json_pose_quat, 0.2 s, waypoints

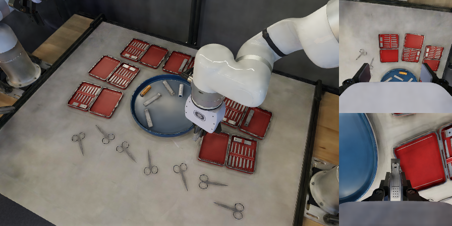R 8 -147 61, 0 1 -100, -26 -97 -1, 13. L 19 273 337, 8 9 -99, 99 7 8, 89. Camera -358 -215 703, 50 23 -83, 40 -91 -1
{"right": {"position": [0.008, -0.147, 0.061], "rotation": [0.004, -0.991, 0.131, 0.000], "gripper": 0.013}, "left": {"position": [0.019, 0.273, 0.337], "rotation": [0.004, -0.680, -0.731, -0.061], "gripper": 0.089}}

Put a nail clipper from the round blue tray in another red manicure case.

{"right": {"position": [0.008, -0.203, 0.049], "rotation": [0.001, -1.000, -0.003, -0.002], "gripper": 0.000}}
